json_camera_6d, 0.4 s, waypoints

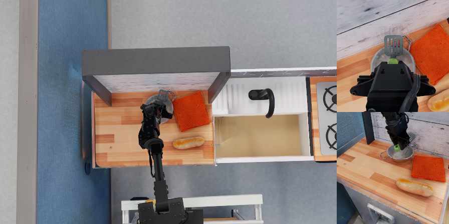R -32 -12 1104, 9 -25 96, 95 33 -1, 20. Camera 1156, 0 -10 -100
{"arm": {"position": [-0.032, -0.012, 1.104], "rotation": [0.312, -0.912, -0.265, 0.945, 0.326, -0.007], "gripper": 0.020}}

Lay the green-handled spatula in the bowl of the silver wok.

{"arm": {"position": [-0.032, -0.008, 1.132], "rotation": [0.310, -0.913, -0.264, 0.946, 0.324, -0.011], "gripper": 0.007}}
